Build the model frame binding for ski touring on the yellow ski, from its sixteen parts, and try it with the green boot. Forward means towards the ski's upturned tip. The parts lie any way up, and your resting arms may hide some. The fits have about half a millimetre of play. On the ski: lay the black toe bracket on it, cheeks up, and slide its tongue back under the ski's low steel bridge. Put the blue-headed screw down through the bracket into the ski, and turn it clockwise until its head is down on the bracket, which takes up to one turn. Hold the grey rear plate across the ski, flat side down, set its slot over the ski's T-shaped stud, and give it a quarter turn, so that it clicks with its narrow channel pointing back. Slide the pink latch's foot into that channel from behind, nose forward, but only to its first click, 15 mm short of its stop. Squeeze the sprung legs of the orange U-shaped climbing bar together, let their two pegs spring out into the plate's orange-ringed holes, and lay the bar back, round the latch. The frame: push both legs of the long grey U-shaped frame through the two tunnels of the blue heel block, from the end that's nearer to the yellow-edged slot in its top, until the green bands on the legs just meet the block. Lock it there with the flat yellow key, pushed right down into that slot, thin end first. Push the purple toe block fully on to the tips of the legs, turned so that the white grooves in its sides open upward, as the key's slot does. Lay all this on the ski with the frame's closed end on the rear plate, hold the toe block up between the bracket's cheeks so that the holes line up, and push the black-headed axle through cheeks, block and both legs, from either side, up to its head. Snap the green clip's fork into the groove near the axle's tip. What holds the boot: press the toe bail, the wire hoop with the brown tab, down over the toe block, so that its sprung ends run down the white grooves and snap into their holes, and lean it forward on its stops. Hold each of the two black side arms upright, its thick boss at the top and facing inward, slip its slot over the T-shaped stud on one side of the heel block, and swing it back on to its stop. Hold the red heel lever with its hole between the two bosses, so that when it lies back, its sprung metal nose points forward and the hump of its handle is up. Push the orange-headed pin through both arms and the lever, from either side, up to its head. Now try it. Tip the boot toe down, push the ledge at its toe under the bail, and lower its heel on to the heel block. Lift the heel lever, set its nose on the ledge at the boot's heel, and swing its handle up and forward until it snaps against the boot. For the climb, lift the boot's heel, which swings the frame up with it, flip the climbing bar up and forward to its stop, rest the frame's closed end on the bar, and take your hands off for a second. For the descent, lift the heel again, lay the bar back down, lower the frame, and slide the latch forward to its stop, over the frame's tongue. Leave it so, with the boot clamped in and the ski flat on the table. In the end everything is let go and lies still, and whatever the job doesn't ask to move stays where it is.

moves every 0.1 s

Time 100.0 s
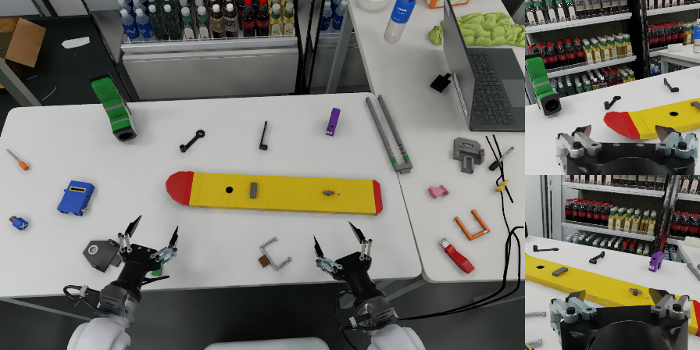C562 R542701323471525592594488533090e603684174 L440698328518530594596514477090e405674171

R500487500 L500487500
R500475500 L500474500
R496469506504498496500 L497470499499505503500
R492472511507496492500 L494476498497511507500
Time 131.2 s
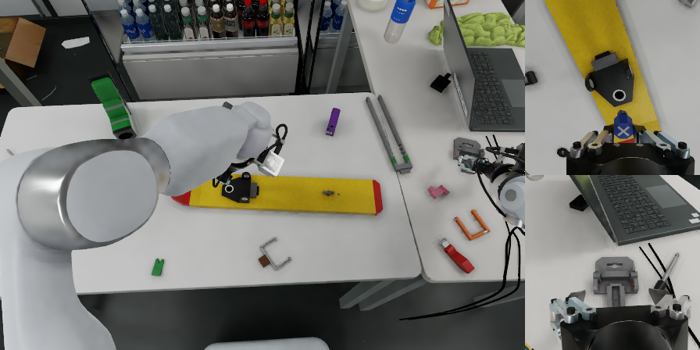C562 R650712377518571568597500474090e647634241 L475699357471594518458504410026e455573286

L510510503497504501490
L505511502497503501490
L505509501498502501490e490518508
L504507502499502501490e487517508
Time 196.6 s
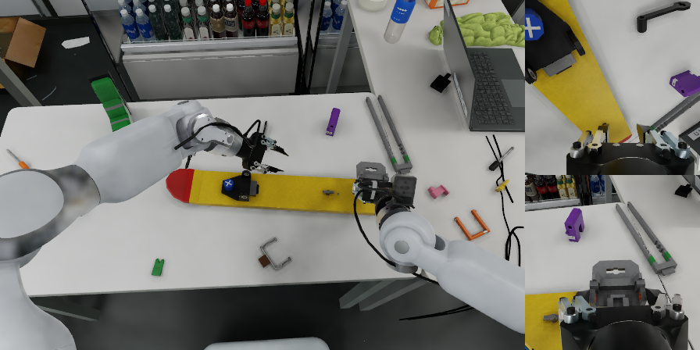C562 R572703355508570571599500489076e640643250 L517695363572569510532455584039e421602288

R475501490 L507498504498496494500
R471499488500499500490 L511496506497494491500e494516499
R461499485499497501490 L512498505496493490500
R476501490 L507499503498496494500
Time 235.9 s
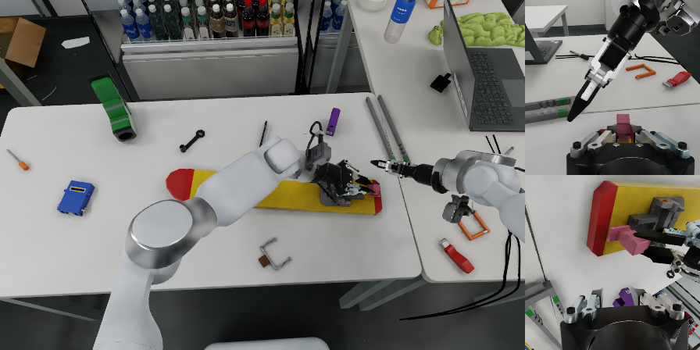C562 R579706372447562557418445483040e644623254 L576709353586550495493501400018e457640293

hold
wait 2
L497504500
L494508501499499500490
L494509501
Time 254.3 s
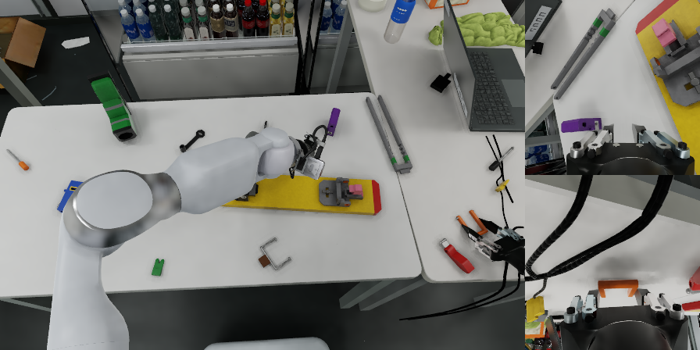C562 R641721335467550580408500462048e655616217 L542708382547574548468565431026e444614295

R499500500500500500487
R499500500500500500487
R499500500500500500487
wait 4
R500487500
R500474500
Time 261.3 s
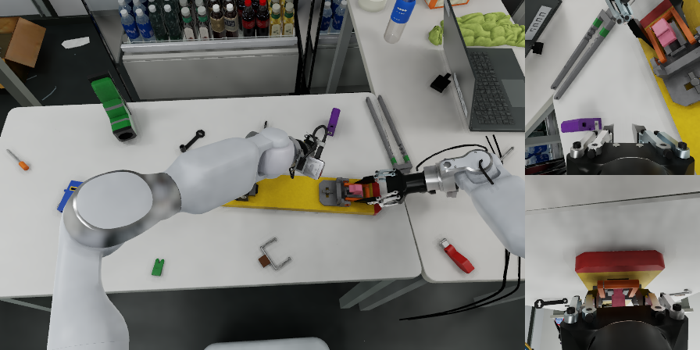C562 R563715354412547503495498400055e628638270 L542708382547574548468565431026e444614295

R500500500500500500510
hold
hold
hold
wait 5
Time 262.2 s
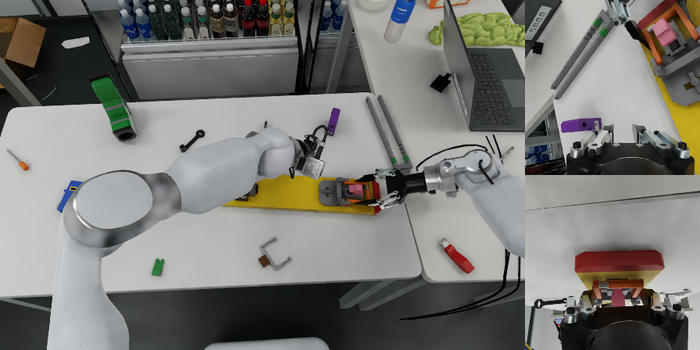C562 R563715353412547503495498400061e628638270 L542708382547574548468565431026e444614295

R500500500500500500506 L500500500500500501540
R500500500500500500506 L500500500500500501540
L501499500500501500538
L500499501500501500519
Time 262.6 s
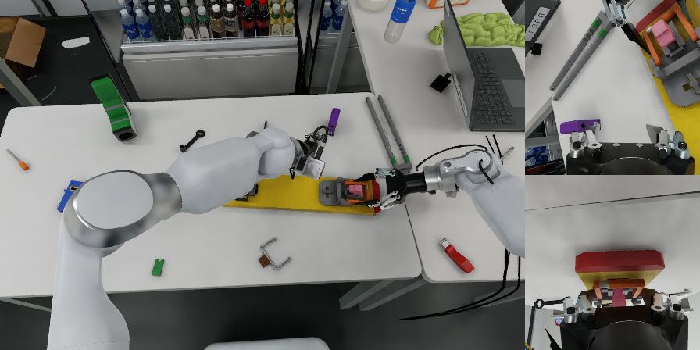C562 R563715354412547503495498400067e628638270 L542709381547575547467564431070e445614295

L499499501500500500508
hold
hold
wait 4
R507496499
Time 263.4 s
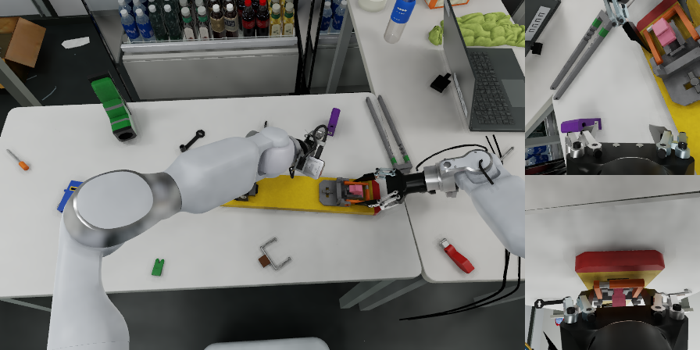C562 R563715353412547503495498400067e629638269 L542708382547575547467564431074e444614295

R514493499
R520489501
R521487502
R518484502499502500500 L488497498499497500500
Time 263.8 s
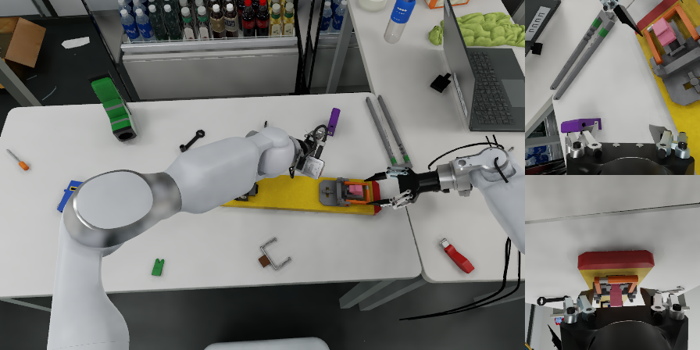C562 R571711353412547503495497400067e631637268 L541708381546575547468564430074e443614295

R514481502498503500500 L475494495498494499500e473499496
R508486502495506500500 L468491494498492498500e465498493
R503493502493508500500 L469492490497491497500
R501497500492507500500 L471492489497492498500
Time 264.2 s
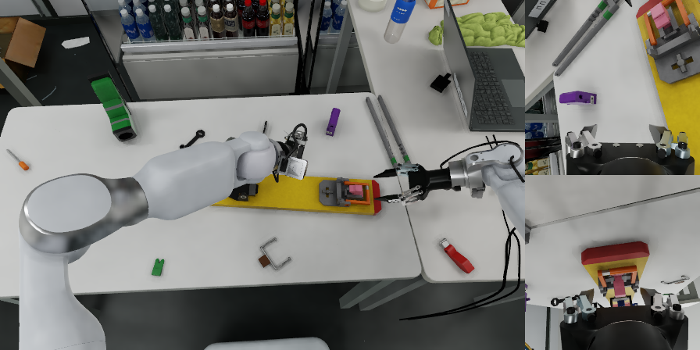C562 R574707353412548507486489402067e634634265 L528706379542576550478562425074e431612292

R501497500491508500500 L470492490498493498500
R502498501491509500500 L468492491498492497500
R502499500492508500500 L467494490497491497500
R501499500495504500500 L481495493498495498500
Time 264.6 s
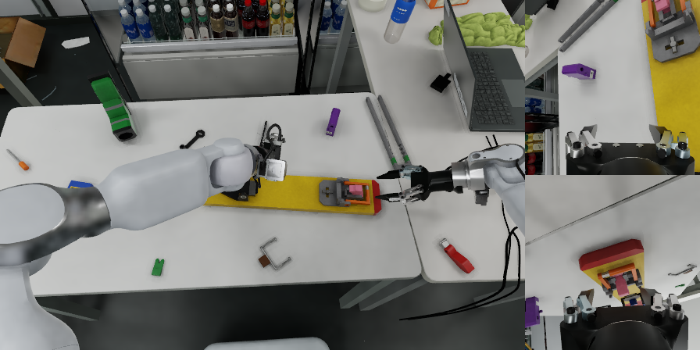C562 R576707354414549511474477406067e636632263 L515703375538576553489560421074e419610287

R501498501495505500500 L481496493498496498500
R502499502492508501500 L473496492498493498500e479492489
R503499500492508501500 L464496493498491497500e476490486
R501500500495505500500 L479499494499495499500
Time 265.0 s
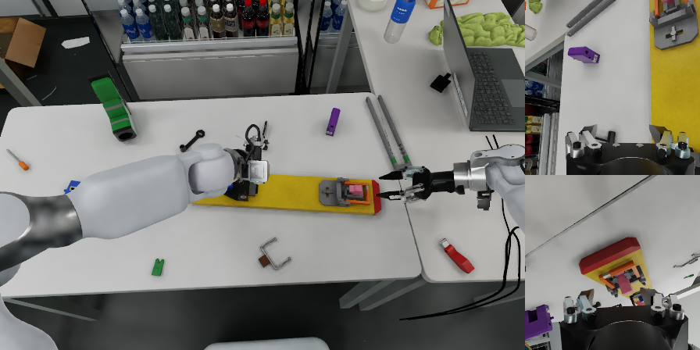C562 R577707354415550515465468412067e638631261 L504701373536576554499559419074e410608283

R501499500495505500500 L478501494498495499500
R501499501493508501500 L472499491498493497500
R503499501492509501500 L463497493498490497500
R501500500495505501500e502495499 L479499494498494498500e488491491
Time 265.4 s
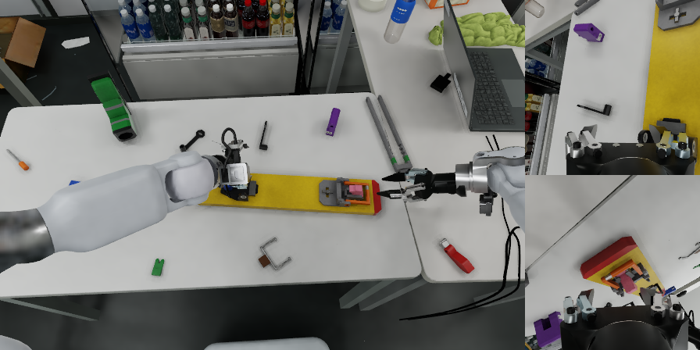C562 R578707355416551519457460419067e639630259 L492701370533576556510556418074e402608277

R501499500495505501500 L481498494499495497500e490489491
R503500501492508501500 L471499493499493498500
R503499501492509501500 L463501491497491497500
R501500500495505501500 L479500493498495498500
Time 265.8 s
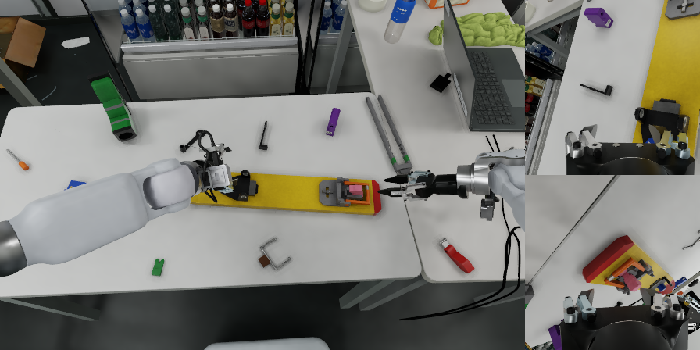C562 R580707355418553523449452429067e641629257 L481701367531576557520553418074e396605271

R500499500495505501500 L478500495499495498500
R502499501493508502500 L472499493498493497500e485492484
R503499500492509502500 L463500492498490496500e483491480
R502501499495505501500 L477500495499494498500
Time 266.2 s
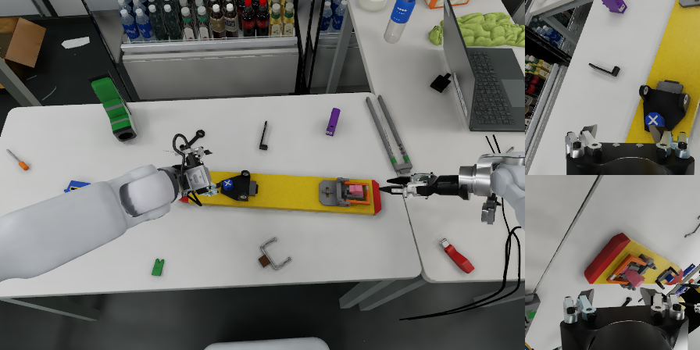C562 R581707356420553526443444439067e642629256 L470700364528576559531551420074e390604264

R500500500495505501500 L478502493498495498500
R501501501493508502500 L472500492498493496500
R502500500493509502500 L463500492498491496500
R502501498495505501500 L478501494499494498500e492494487
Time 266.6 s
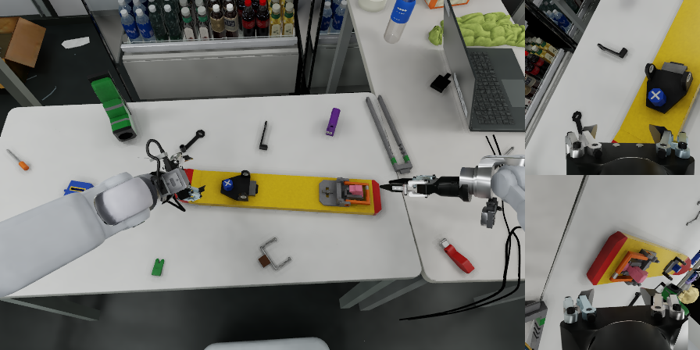C562 R582707356422554530438439450067e643628254 L460700361526576559541547422074e385604257

R501500499495505502500 L479500495499494497500e493493488
R502501500493508503500 L472500492499493496500
R503501499492509503500 L462502491498491496500
R501501499495505501500 L478502494499494497500
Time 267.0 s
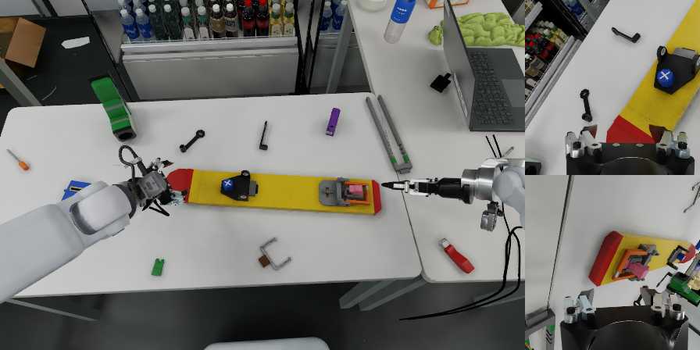C562 R584707356423555533436433464067e644628252 L447700358523576561552543426074e380604249

R500501500496505501500 L479500495499494497500
R501500500494508503500 L472501492498493496500e490498480
R503501499492509503500e503493497 L463501492498491495500e489499476
R502501499495505502500e501491501 L476501495499494497500
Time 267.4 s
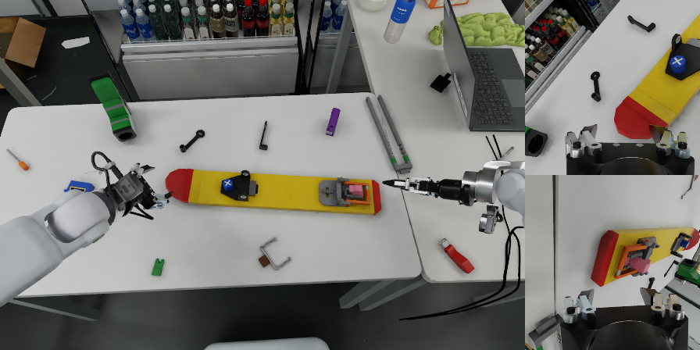C562 R585708357425555537435428477067e645627250 L436700355522575562562539431074e376604241

R501501499496505502500 L476501495499494497500
R503500501494508503500 L471501493499492496500
R503501499492509503500 L463502492499490495500
R501501499495505502500 L477501495499494497500
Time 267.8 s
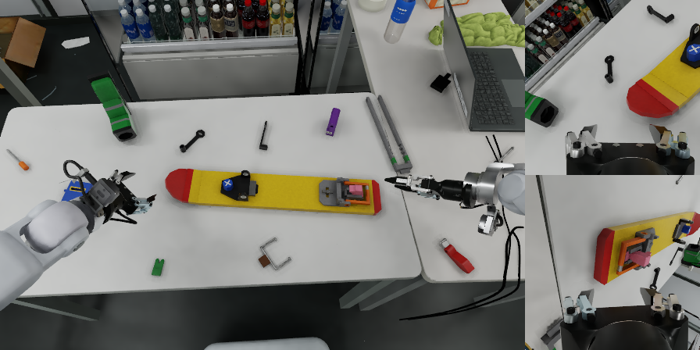C562 R586708357428556540436424490067e646626249 L425701352520575563571534438074e373607232

R500501498496505502500 L477501495499494496500
R502501500494508503500 L470501494499492495500
R502501499493509504500e502493497 L461502492499490495500
R500501499495505503500e501492500 L476501495499494497500
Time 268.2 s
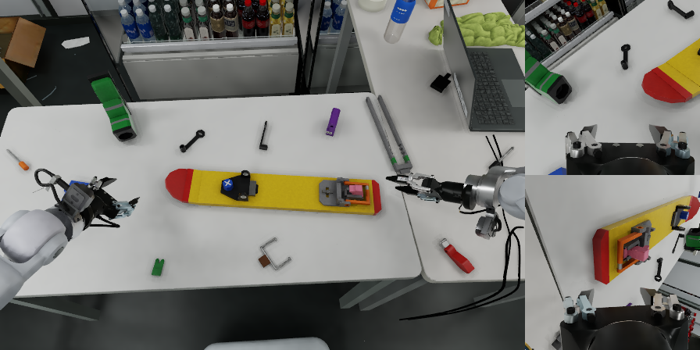C562 R587708357430556544439421503067e646625248 L414701349518574565579528445074e371610223

R502501499496505502500 L476502495499494496500
R503500501494508503500 L469502494499492495500
R503500500493509504500 L460502493499490494500
R501500499496505502500 L476501496500494496500
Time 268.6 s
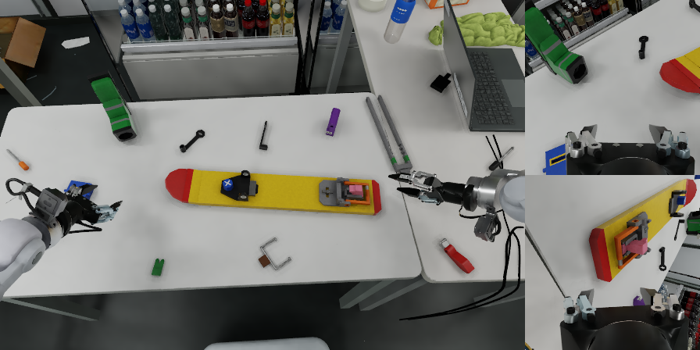C562 R589708358432557546443419516067e647624247 L403702346517574565586522453074e370613216

R501500499496506502500 L475502496500494497500
R502500501495509504500 L470503493499492495500
R502500500494509505500 L461504492499490494500
R501501499496505503500 L475502495500494496500
